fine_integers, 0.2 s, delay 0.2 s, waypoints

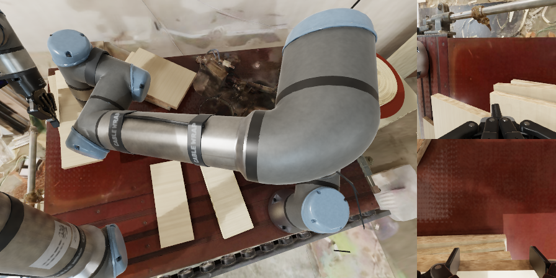R 437 215 108, -1 18 -98, -100 -4 0, 88. L 436 346 125, -58 -7 -81, 81 3 -59, 0. Camera 88 0 747, 31 -18 -93, -23 -97 11
43651,21487,10827,-21740,20908,1974,8760,43626,34595,12517,-18287,-19361,6635,0

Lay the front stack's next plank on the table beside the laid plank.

39924,21022,11443,-21605,20770,2086,8760,40204,33063,12629,-18341,-19444,6719,0
